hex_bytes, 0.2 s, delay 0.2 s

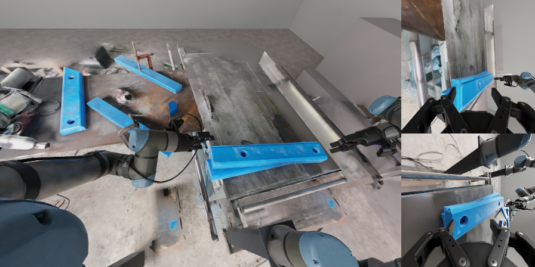R 693 563 314, -73 68 -12, -68 -73 -5, 88. L 85 561 316, 82 48 30, 49 -87 4, 88. Camera 705, 8 84 54, 100 -9 0

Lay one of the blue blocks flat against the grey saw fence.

8247EC7F67D97E77EC0007FC800820800800800000
